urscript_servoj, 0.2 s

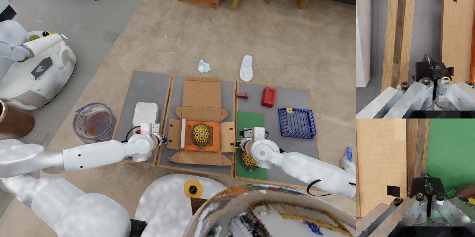R joints 9 26 -77 118 116 -15 49, 384 -222 263, 34 7 -94, 8 -100 -4, 0. L joints 5 -20 67 -123 -118 5 -44, 350 181 267, 36 -22 -91, 8 -96 26, 0. Camera 129 67 1183, 36 6 -93, 14 -99 -1
servoj([0.1551, 0.4509, -1.3519, 2.0575, 2.0214, -0.2680, 0.8601]) # right
rq_move(255) # right
servoj([0.0940, -0.3547, 1.1623, -2.1493, -2.0522, 0.0806, -0.7637]) # left
rq_move(255) # left

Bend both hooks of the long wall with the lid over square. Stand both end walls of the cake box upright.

servoj([0.1489, 0.4751, -1.3518, 2.0551, 2.0280, -0.2523, 0.8781]) # right
servoj([0.0964, -0.3831, 1.1627, -2.1445, -2.0543, 0.0650, -0.7832]) # left
